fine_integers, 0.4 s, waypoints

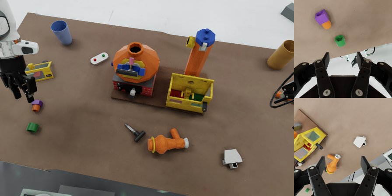R 399 -329 300, 7 24 -97, -74 -64 -22, 75. L 368 503 140, -52 -7 -85, -16 -97 18, 62. Camera 140 4 763, 45 8 -89, 19 -98 1
39866,-32869,30040,-26307,11846,490,7486,36817,50265,14024,28828,-3047,-8063,6191

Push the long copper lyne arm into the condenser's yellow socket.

39860,-32875,30032,-26305,11842,488,7523,32865,50654,5093,28762,946,-11866,6201
